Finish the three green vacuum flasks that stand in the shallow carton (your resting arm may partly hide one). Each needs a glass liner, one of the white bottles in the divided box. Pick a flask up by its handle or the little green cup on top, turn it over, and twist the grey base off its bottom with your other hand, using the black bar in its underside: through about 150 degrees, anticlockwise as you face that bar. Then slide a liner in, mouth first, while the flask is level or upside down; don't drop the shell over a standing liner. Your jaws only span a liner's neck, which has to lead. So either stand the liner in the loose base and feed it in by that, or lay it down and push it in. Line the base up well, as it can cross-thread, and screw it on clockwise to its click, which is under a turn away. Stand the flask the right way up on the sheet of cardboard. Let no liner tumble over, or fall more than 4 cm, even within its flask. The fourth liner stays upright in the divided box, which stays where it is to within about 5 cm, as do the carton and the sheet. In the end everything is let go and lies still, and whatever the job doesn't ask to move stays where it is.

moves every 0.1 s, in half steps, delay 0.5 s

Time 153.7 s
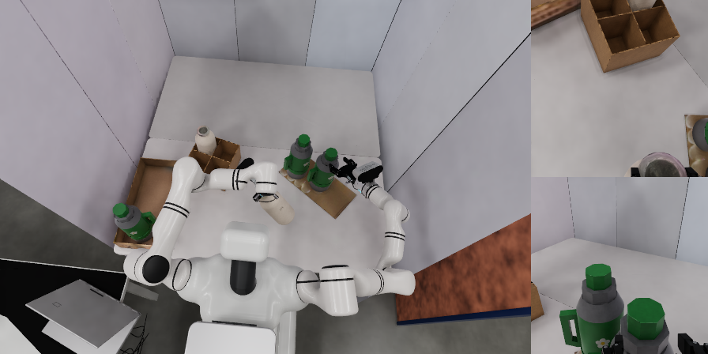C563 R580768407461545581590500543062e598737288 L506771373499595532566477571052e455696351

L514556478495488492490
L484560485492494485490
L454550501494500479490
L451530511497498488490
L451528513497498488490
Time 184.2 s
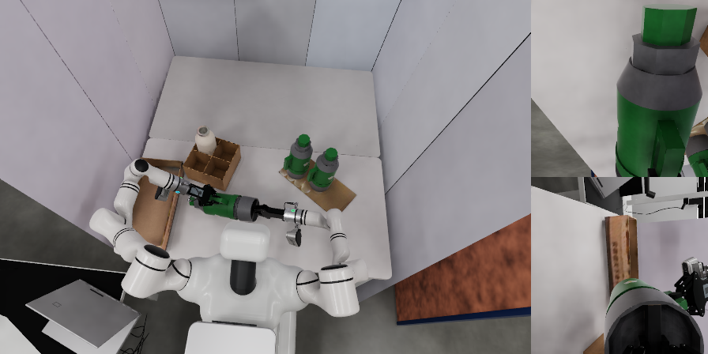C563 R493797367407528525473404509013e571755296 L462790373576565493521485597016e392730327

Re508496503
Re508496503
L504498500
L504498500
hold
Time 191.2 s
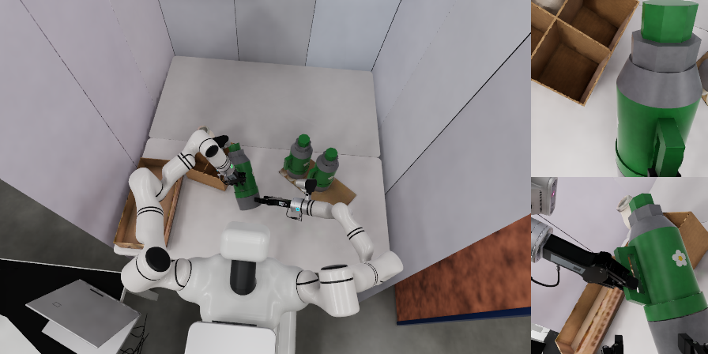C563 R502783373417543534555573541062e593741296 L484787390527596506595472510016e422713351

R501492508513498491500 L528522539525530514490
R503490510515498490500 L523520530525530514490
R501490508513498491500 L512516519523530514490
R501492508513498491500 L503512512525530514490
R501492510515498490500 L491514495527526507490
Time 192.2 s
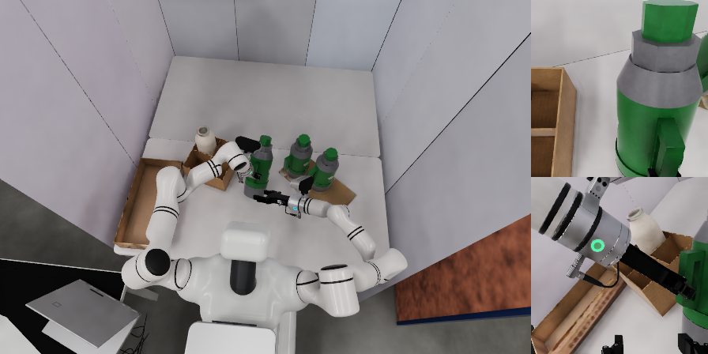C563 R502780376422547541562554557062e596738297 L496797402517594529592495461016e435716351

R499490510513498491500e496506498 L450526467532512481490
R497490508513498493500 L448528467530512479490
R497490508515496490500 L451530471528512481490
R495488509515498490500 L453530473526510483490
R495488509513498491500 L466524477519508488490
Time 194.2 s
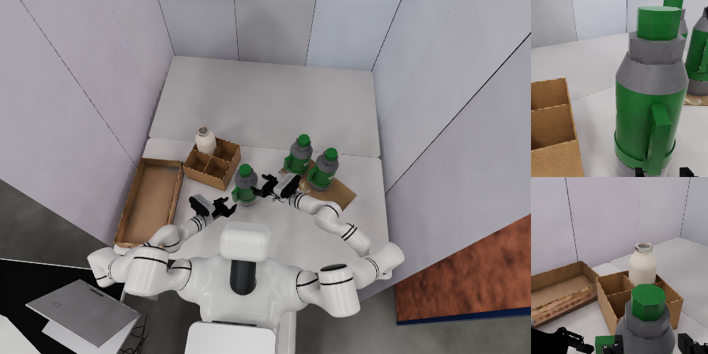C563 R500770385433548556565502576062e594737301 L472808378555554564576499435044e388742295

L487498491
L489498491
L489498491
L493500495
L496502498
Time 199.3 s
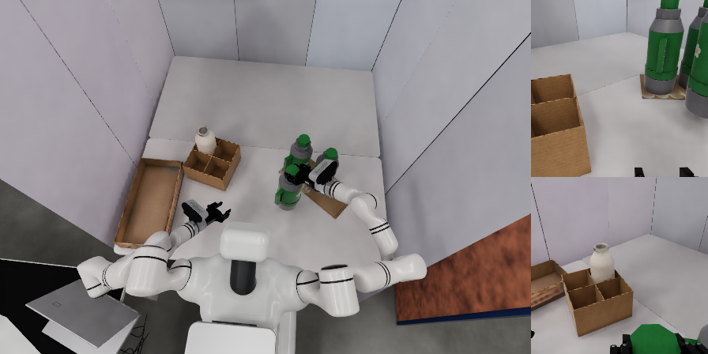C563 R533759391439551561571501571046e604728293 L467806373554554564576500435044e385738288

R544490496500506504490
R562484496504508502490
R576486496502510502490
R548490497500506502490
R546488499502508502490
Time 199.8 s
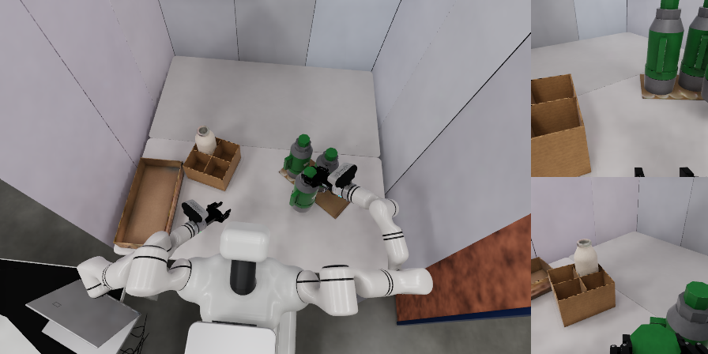C563 R548758389442551564574501567046e606727285 L467806373554554564576500435044e385738288

R560486498504510502490
R578488500502512502490
R548490501502508502490
R545494506502510502490
R559496508504512502490
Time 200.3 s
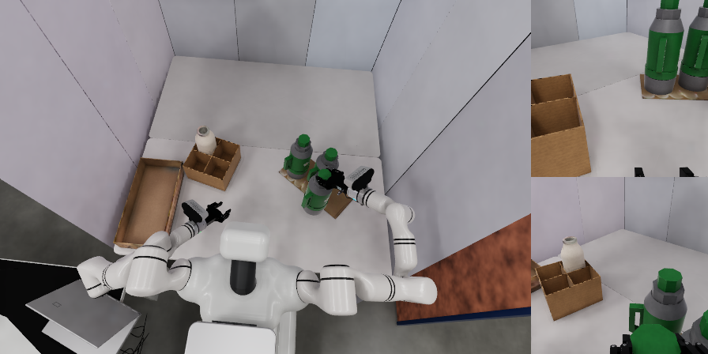C563 R561758387445551566578503563046e607726280 L467806373554554564576500435044e385738288

R561496510504514500490
R546508519504512502490
R541520532506512499490e487526515
R528532543506512499490
R509536547508508501490
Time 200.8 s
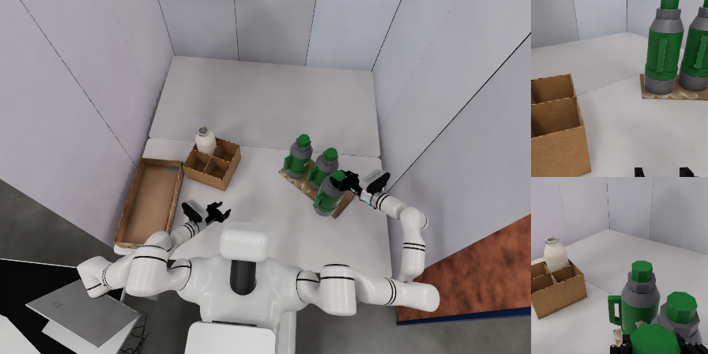C563 R576758386450550571583503556046e607726277 L467806373554554564576500435044e385738288

R499532534506506501490
R498526522
R497516514
R499512510
R502512504
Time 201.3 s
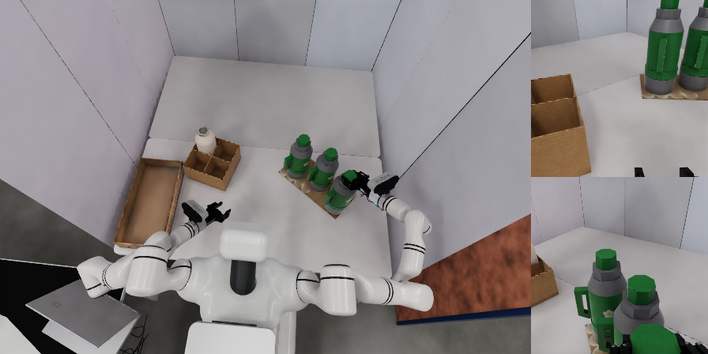C563 R587766391458550576588501548046e605730278 L467806373554554564576500435044e385738288

R504510500
R506510499500500498518
R506510499500500498518
R504508500498500498515
hold
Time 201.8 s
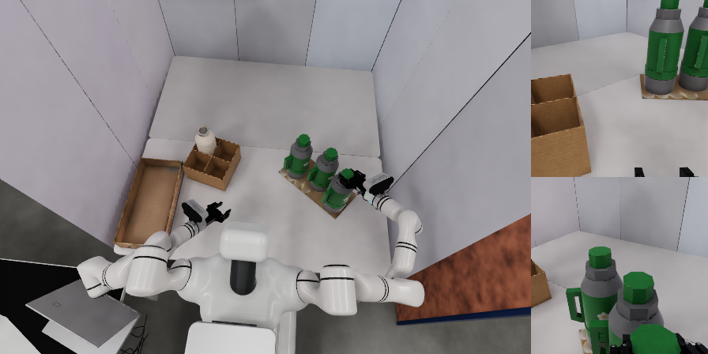C563 R587771395459547578589501546046e602734280 L467806373554554564576500435044e385738288

hold
hold
hold
hold
hold
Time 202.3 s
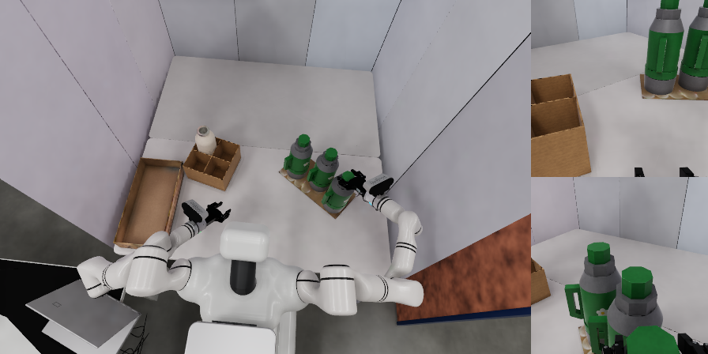C563 R587773395459548578589501546062e601735280 L467806373554554564576500435044e385738288

R507496485
R515492470
R522492460
R522492460
R518494464
R517494470
R514496477
R510496481
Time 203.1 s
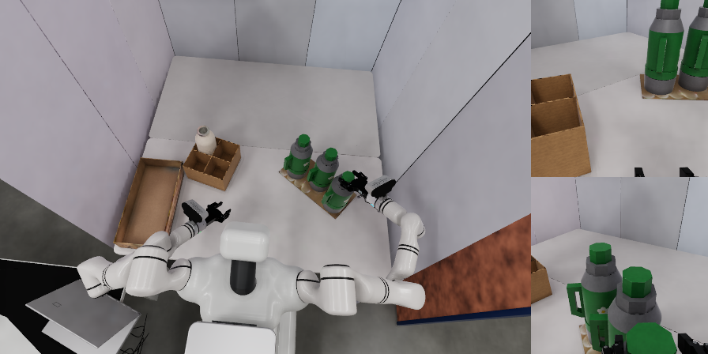C563 R589771392459547578589500546062e602734278 L467806373554554564576500435044e385738288

R506496483
R507496485
R507496487
R507498487
R507496487
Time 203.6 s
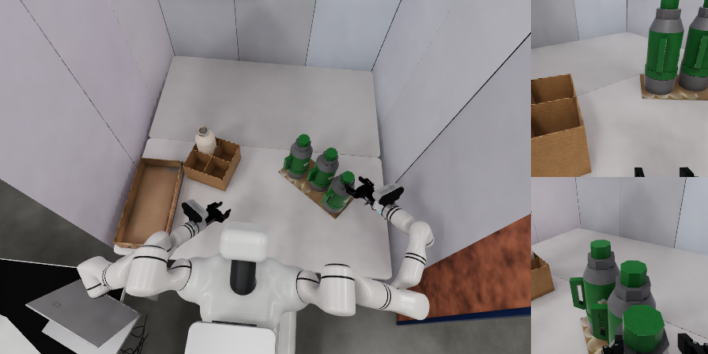C563 R593769385459548578589500546062e602733273 L467806373554554564576500435044e385738288

R505498489
R504498496
hold
hold
hold
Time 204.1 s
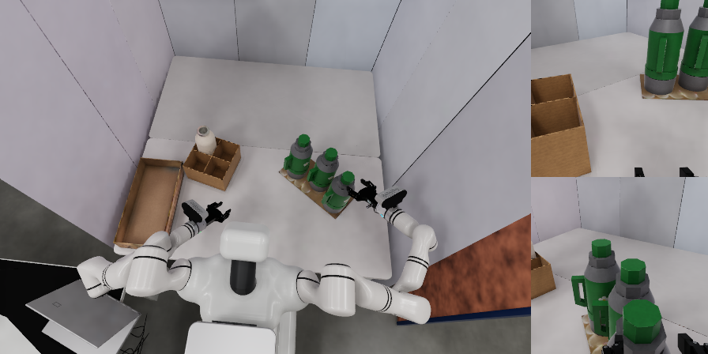C563 R594769382459548578589500546062e603732270 L467806373554554564576500435044e385738288

hold
hold
hold
hold
hold
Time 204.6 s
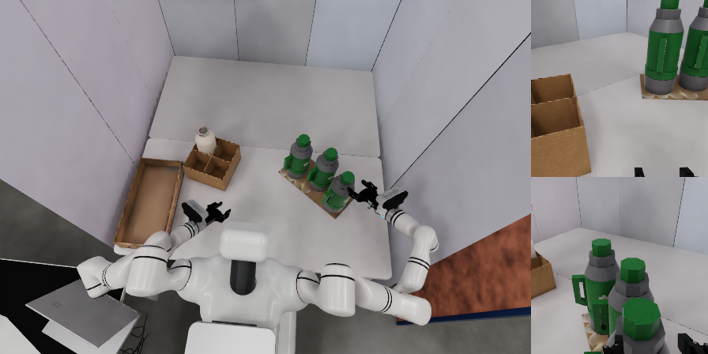C563 R595768381459548578589500546062e603732270 L467806373554554564576500435044e385738288

hold
hold
hold
hold
hold
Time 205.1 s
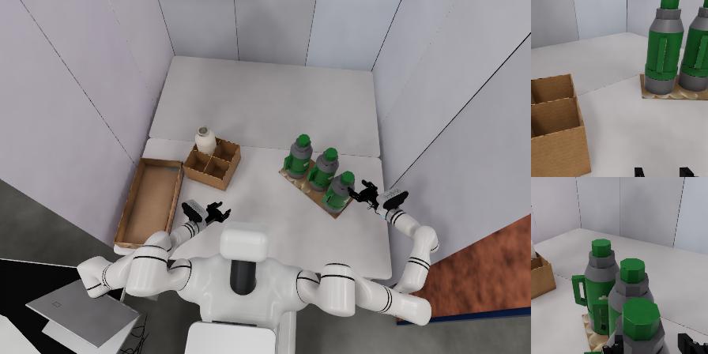C563 R595768381459548578589500546062e603732270 L467806373554554564576500435044e385738288

done
